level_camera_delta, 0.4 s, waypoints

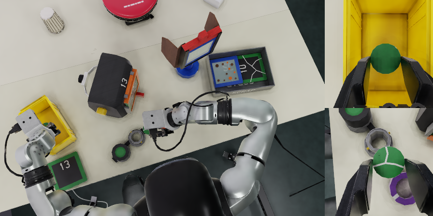R -37 871 147, -66 74 -12, -17 0 98, 36. L -365 878 145, -30 86 41, 81 0 59, 36. Camera 955, 0 97 24, 100 0 0

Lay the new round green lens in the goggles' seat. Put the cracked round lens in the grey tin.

R609480585501553511464 L558436508505545509464
